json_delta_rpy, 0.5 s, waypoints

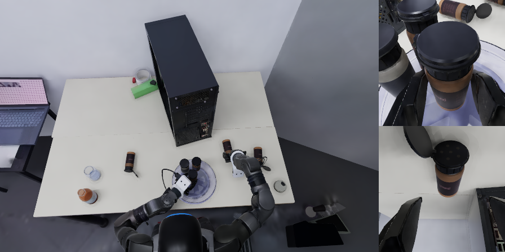R 384 -241 84, 57 5 -82, -8 100 1, 62. L 283 -46 73, 66 -65 -38, -73 -68 -8, 41. Camera -9 -25 1117, 47 -2 -88, -6 -100 -1

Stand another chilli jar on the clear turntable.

{"right": {"position": {"x": 2.2, "y": -0.7, "z": 1.0}, "rotation": {"roll": -0.6, "pitch": -0.6, "yaw": 0.1}}, "left": {"position": {"x": -4.7, "y": -4.8, "z": -0.4}, "rotation": {"roll": -0.2, "pitch": -0.4, "yaw": -1.0}, "grip": 0.00}}
